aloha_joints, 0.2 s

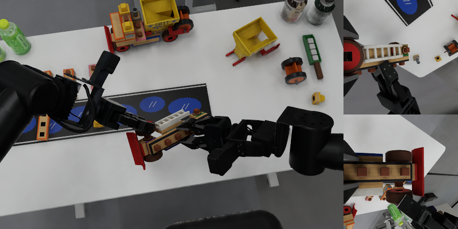R joints -57 -60 91 -124 -8 12 11, 377 -20 203, 34 78 -52, 77 9 64, 31. L joints -68 45 -72 -87 92 71 -30, 402 76 243, -25 -76 -60, -56 -40 73, 51. Camera 140 51 1113, 30 -5 -95, -16 -99 0
[-1.190, 0.794, -1.253, -1.526, 1.614, 1.232, -0.529, 0.48, -0.988, -1.051, 1.589, -2.170, -0.143, 0.211, 0.196, 0.29]

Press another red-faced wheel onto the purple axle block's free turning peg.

[-1.220, 0.800, -1.315, -1.528, 1.572, 1.178, -0.614, 0.10, -0.988, -1.051, 1.589, -2.170, -0.143, 0.211, 0.196, 0.00]
